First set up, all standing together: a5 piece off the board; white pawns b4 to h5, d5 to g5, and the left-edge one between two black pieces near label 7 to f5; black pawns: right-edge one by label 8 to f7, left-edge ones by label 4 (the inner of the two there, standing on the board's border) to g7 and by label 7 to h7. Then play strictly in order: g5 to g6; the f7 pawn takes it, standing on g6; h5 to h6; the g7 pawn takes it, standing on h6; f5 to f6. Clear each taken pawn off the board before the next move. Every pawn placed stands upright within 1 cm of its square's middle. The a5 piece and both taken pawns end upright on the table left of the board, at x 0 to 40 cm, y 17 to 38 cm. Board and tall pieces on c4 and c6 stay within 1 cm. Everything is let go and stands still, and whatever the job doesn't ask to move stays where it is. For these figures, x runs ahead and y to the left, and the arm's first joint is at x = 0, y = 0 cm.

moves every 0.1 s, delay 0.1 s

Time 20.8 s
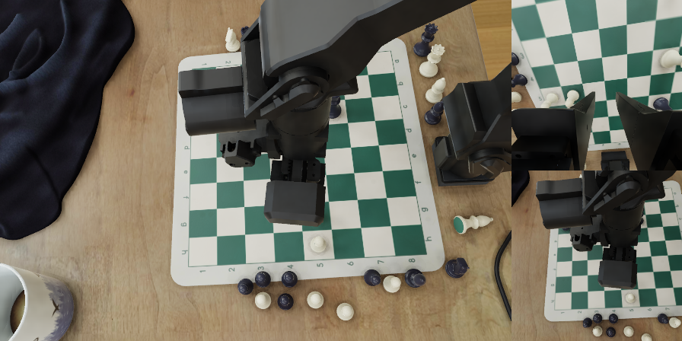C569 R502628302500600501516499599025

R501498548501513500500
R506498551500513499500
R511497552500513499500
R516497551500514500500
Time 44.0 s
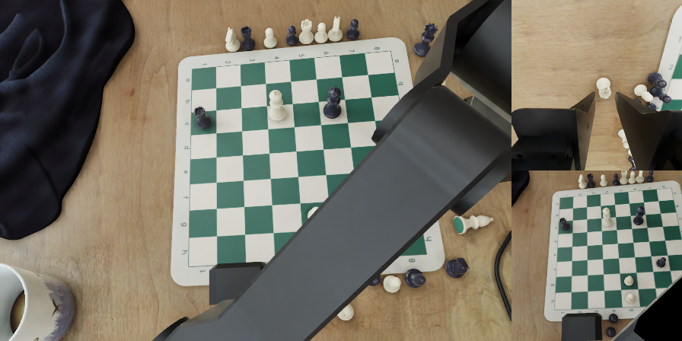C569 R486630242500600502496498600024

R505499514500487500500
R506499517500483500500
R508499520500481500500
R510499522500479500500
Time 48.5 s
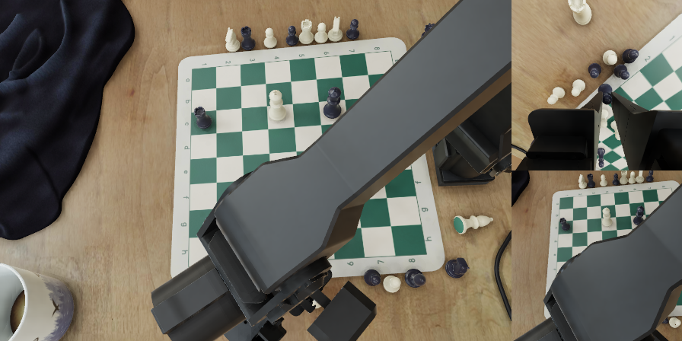C569 R497629264500600501428499569009

R500486500
R500484499
R501484500
R500486500
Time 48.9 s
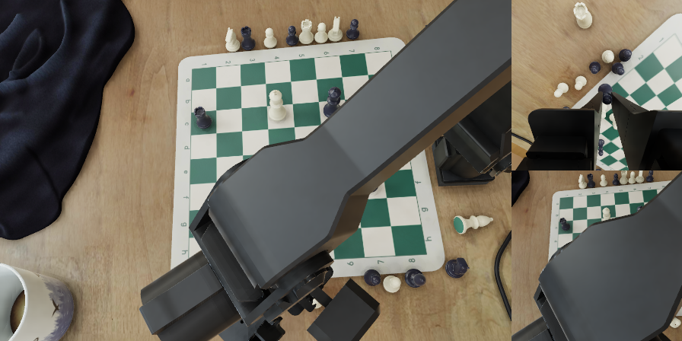C569 R497623264500600501428499569009

R500493500
R500498500
R500500500
hold
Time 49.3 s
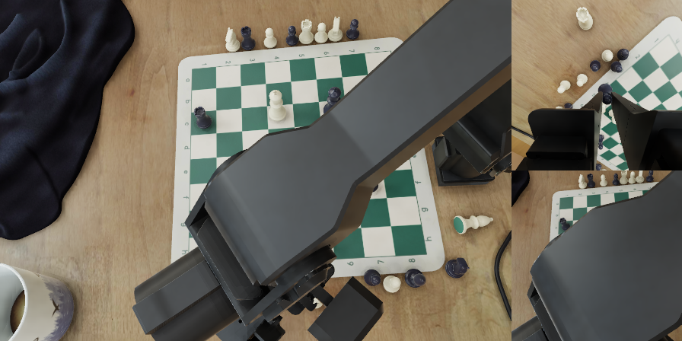C569 R497621264500600501428499569009

R503500502
R512501509500503500492
R523504519500507500492
R533508526500509499492
R539513530500510499492
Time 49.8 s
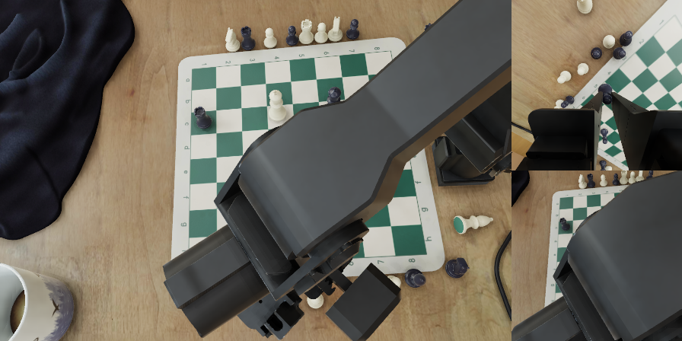C569 R504622269500600501431499573009

R542517531500511500492
R541520529500511500492
R536521525500510500492
R528519519500508500492
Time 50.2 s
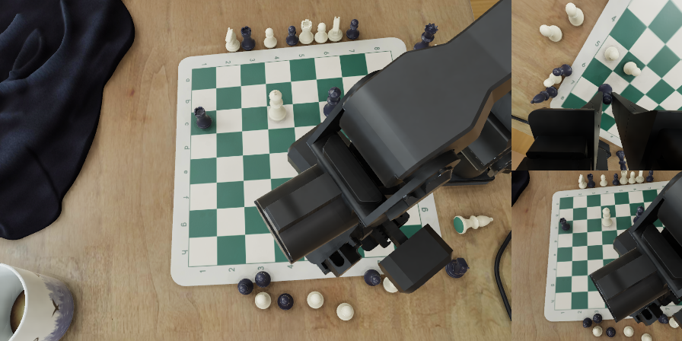C569 R520629281500600501443499582009

R517512511500505500492
R507505505
hold
hold
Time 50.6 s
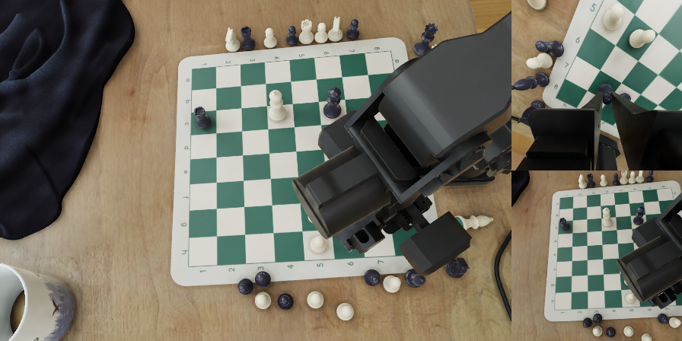C569 R526632285500600501448499585009

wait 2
R500502500
R500504499
R500504499
R500504500
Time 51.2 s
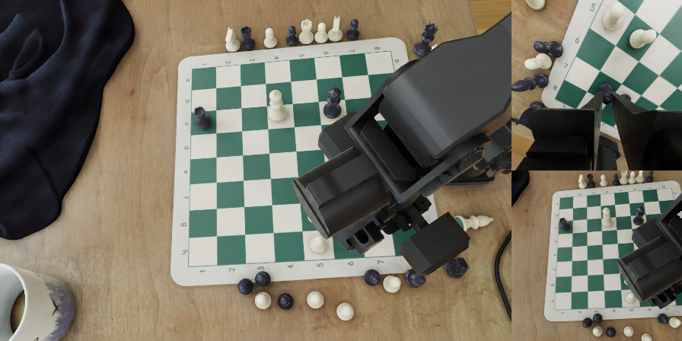C569 R526633285500600501448499585009

R500505500
R500505500
R501503500
hold
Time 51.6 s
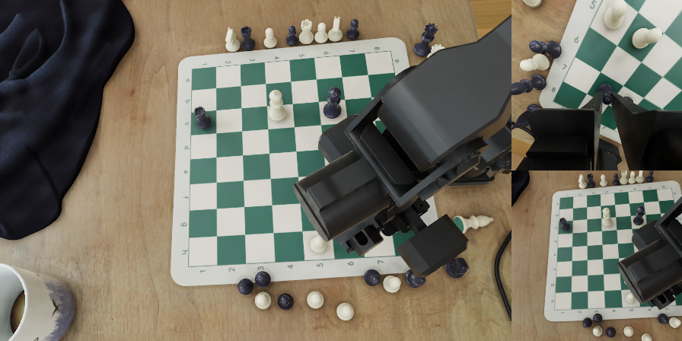C569 R526635285500600501448499585009

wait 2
R500500500500500500517
R500500500500500500517
R500494500500500500515
R500487500
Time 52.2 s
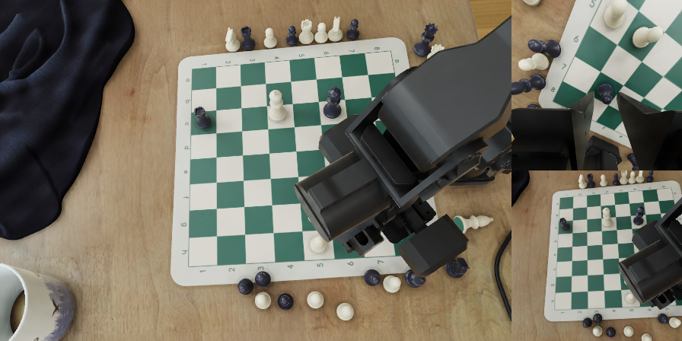C569 R526635285499600501448499585025

R499483499
R499486499
R499492499
R499497500
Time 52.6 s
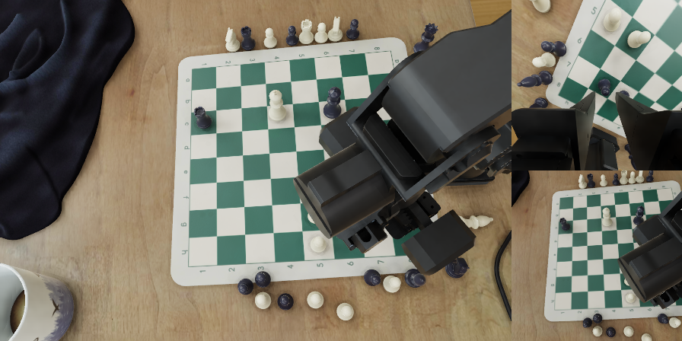C569 R526630285500600501448499585025

hold
R499499499
hold
hold
hold
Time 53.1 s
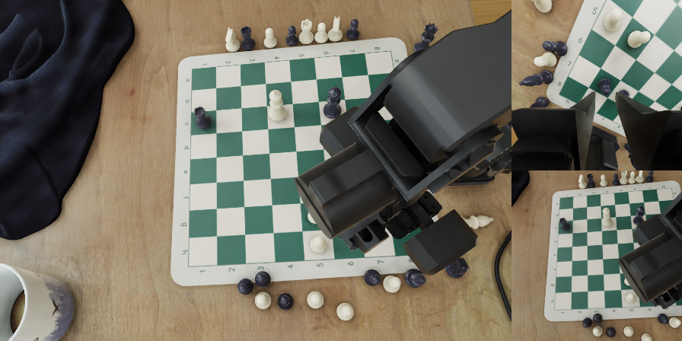C569 R526630285500600501447499585025

hold
R499499499500501500500
R497499495500504500500
R496499490500508500500
R495499485500511499500
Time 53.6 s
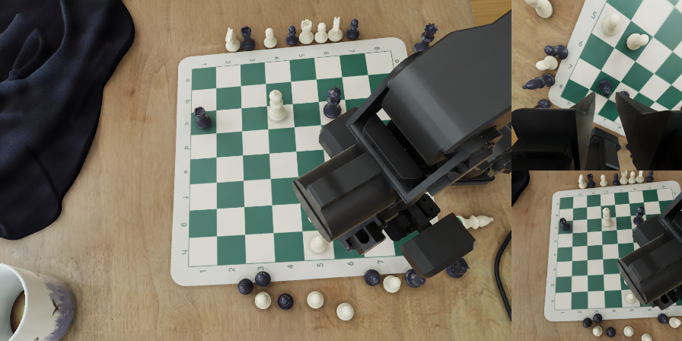C569 R525629283500600501451499587025

R494498481500514500500
R495499478500516500500
R496500476499517500500
R497500475499517499500
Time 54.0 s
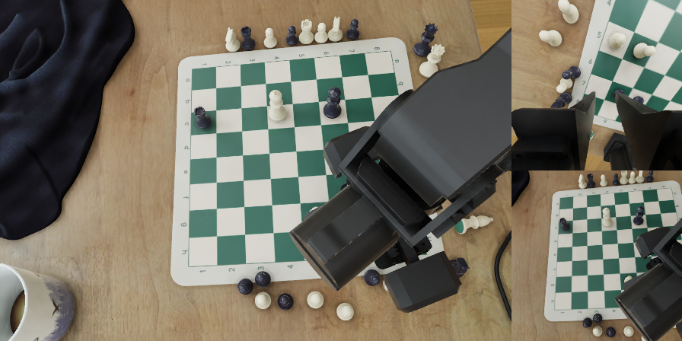C569 R523629274500600501471499596025

R498501475500517499500
R500502476500515500500
R501502479500513500500
R501501484500510500500
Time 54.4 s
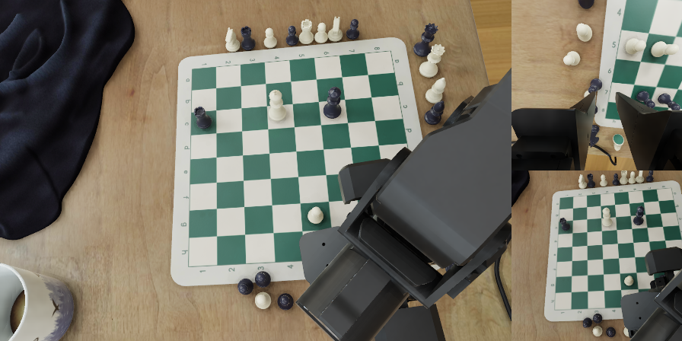C569 R523629266500600501490499600025

R500501490500506500500
R500501496
hold
hold
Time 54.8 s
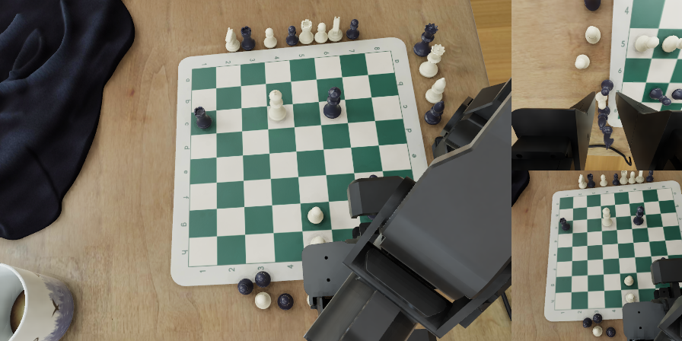C569 R523630262500600501497499600025

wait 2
R501501500506500499500
R501503500512500499500
R501504500516500500500
R501504500516501500500
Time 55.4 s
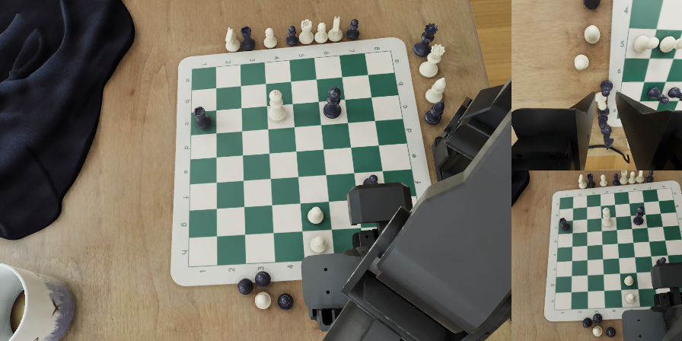C569 R523631262501599514497486599025

R501504500510500499500
R500504501503500499500
R500505502
R500506501
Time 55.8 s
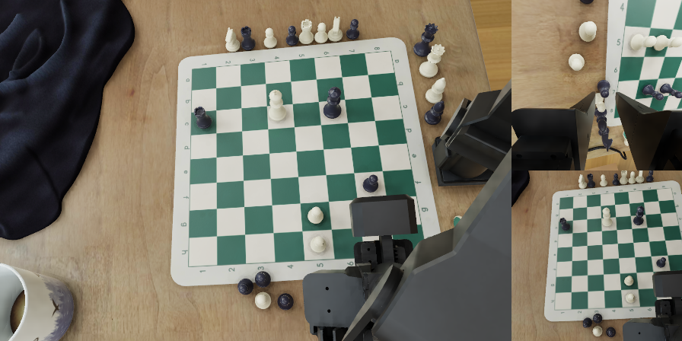C569 R523632263501597522497478597025

R501505501
R500505502
R500505502
R500505501
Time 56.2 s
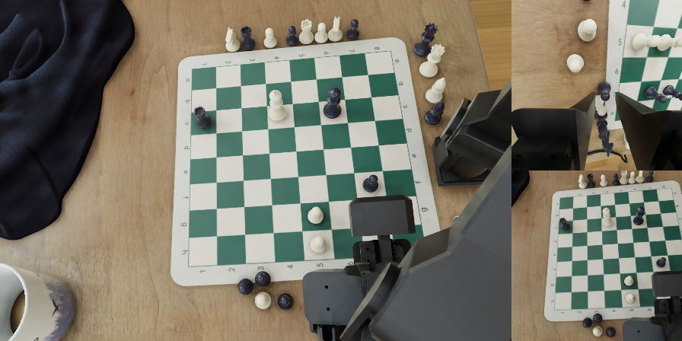C569 R523634263501597522497478597025

R501505502
R501505502
R501503501
hold
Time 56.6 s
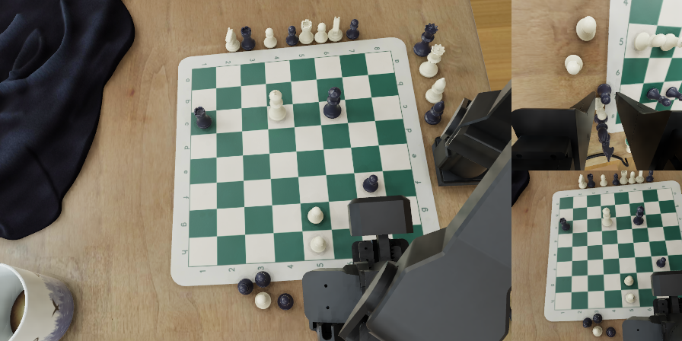C569 R523635263501597522497478597025

hold
hold
hold
R500500500501500500475
R500500500500500500475
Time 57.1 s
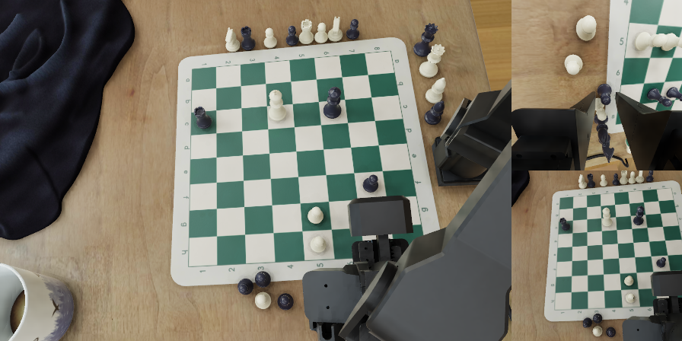C569 R523636263501597522497478597018

R500500500500500500489
R500501500500500500492
R500500500500500501492
R499500500500500501492
R501498501
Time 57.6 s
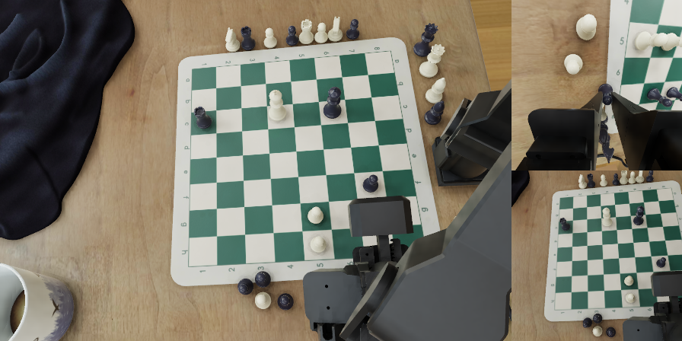C569 R523636263501597523497477597009

R501495502500500499492
R501493505493500500492
R501493508487500501492
R503494510485500501492
